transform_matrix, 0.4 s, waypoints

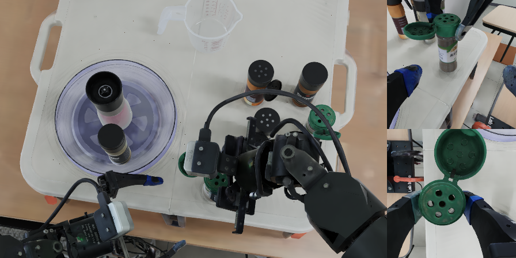R 233 -50 92, -1 47 -88, 100 1 0, 36. L 175 11 95, 49 -85 -21, -87 -50 0, 92. Camera 58 -42 911, 29 5 -96, 16 -99 0
right matrix: -0.003 1.000 -0.007 0.233 0.883 0.006 0.470 -0.050 0.470 -0.005 -0.883 0.092; gripper: 0.036
left matrix: 0.107 -0.867 0.486 0.175 -0.184 -0.497 -0.848 0.011 0.977 0.002 -0.213 0.095; gripper: 0.092

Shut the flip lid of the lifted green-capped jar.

right matrix: -0.005 1.000 -0.008 0.233 0.883 0.008 0.469 -0.050 0.469 -0.005 -0.883 0.092; gripper: 0.000
left matrix: 0.107 -0.865 0.489 0.198 -0.176 -0.501 -0.847 -0.026 0.979 0.005 -0.206 0.094; gripper: 0.093
